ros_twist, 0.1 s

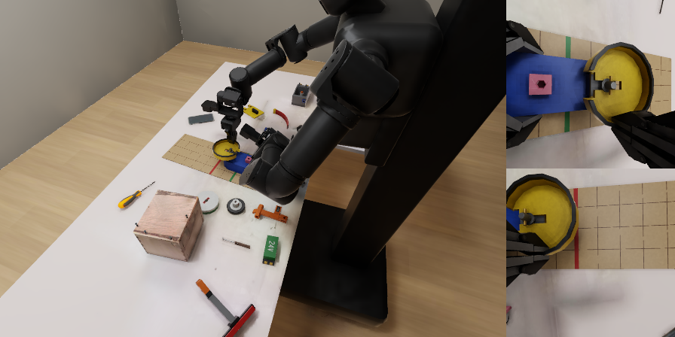R 417 -71 97, 0 0 -100, -12 -99 0, 6. L 306 -3 40, 49 -5 -87, -11 -99 0, 80. Camera 57 743 851, 21 -65 -73, -95 -31 0

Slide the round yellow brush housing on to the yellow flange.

right_twist: {linear: {x: -0.028, y: 0.003, z: 0.001}, angular: {x: 0.00, y: 0.00, z: 0.00}}
right_gripper: {position: 0.000}
left_twist: {linear: {x: 0.000, y: 0.000, z: 0.000}, angular: {x: 0.00, y: 0.00, z: 0.00}}
left_gripper: {position: 0.039}
